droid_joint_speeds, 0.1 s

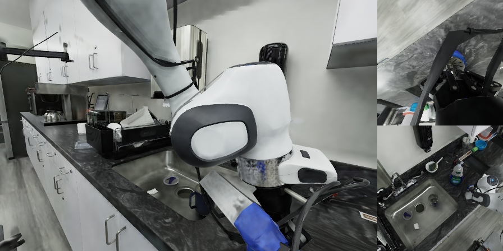R joints -30 28 -5 -121 14 165 -16, 524 -388 192, 24 -16 -96, 52 85 -1, 15. Camera 204 -410 471, 78 61 -16, 62 -79 3

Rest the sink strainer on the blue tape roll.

[0.00, -0.01, 0.00, -0.01, 0.00, 0.00, 0.00, 1.00]
